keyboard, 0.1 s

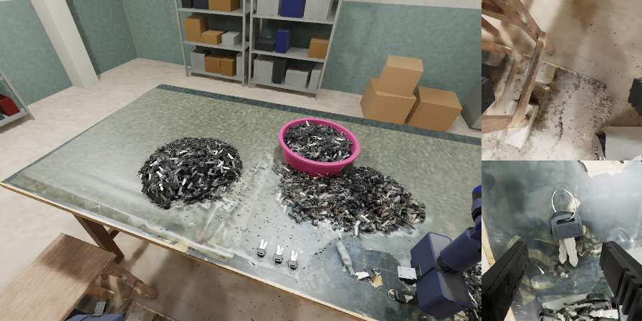R 427 616 207, 0 100 -1, 37 0 93, 44. L -434 903 227, -1 86 51, 100 0 2, 82. Base. Camera 669, 0 67 75, 100 -1 0

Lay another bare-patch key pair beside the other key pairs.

R> a1 f1 w2
